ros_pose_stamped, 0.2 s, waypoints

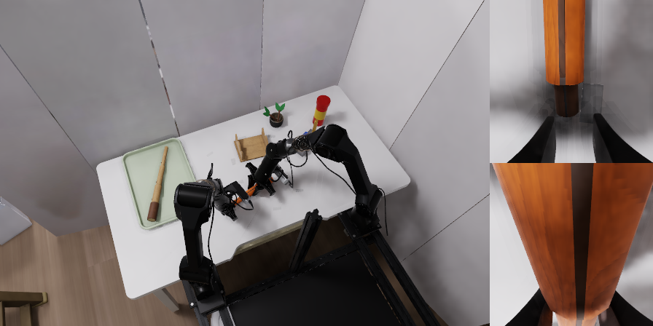R 274 -1 17, -10 44 -89, -97 -23 -1, 27. L 239 127 16, 4 -19 -98, -97 -24 1, 23. Camera -333 279 1292, 49 -20 -85, -38 -92 -1
right_pose: {position: {x: 0.2738, y: -0.0006, z: 0.0167}, orientation: {x: -0.764, y: 0.601, z: 0.180, w: 0.149}}
right_gripper: {position: 0.0272}
left_pose: {position: {x: 0.2395, y: 0.1270, z: 0.0158}, orientation: {x: 0.784, y: -0.613, z: 0.073, w: 0.064}}
left_gripper: {position: 0.0229}

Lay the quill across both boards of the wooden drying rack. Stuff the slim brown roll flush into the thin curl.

right_pose: {position: {x: 0.2738, y: -0.0005, z: 0.0167}, orientation: {x: -0.764, y: 0.601, z: 0.181, w: 0.148}}
right_gripper: {position: 0.0165}
left_pose: {position: {x: 0.2382, y: 0.1354, z: 0.0167}, orientation: {x: 0.784, y: -0.613, z: 0.078, w: 0.064}}
left_gripper: {position: 0.0217}
